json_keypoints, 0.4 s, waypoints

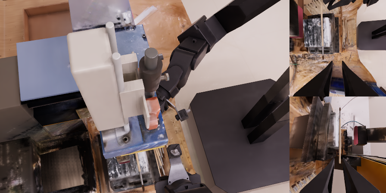R 557 94 260, 80 57 -19, 19 5 98, 21. L 522 289 302, 12 -42 -90, -99 0 -13, 24. Camera 602 386 1019, -9 -43 -90, -98 21 0
{"right": {"points": [460.9, 25.5, 282.8, 553.0, 92.8, 240.0, 561.0, 94.9, 280.5]}, "left": {"points": [507.4, 339.0, 409.8, 499.9, 289.3, 298.7, 543.2, 289.2, 304.4]}}

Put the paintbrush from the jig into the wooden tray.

{"right": {"points": [487.7, 37.3, 281.1, 579.6, 104.9, 238.0, 588.0, 106.7, 280.4]}, "left": {"points": [507.4, 339.4, 409.8, 499.8, 289.6, 298.7, 543.3, 289.5, 304.4]}}
